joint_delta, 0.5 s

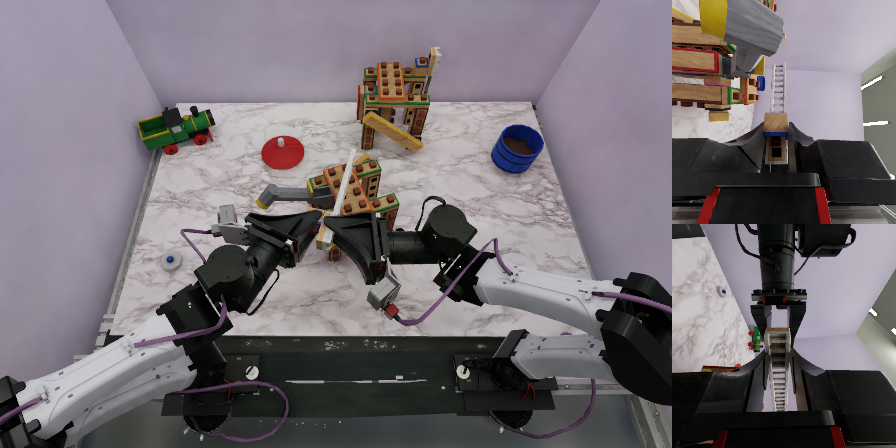R joints 48 74 34 43 -44 -84, 199 52 263, -3 100 3, 8 -3 100, 31. L joints -52 39 25 9 -24 -92, 222 87 263, 88 -47 -8, 7 -3 100, 31. Camera -107 49 848, 48 -1 -88, -1 -100 0

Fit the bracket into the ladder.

R501497497509502504469 L500500509491469505469
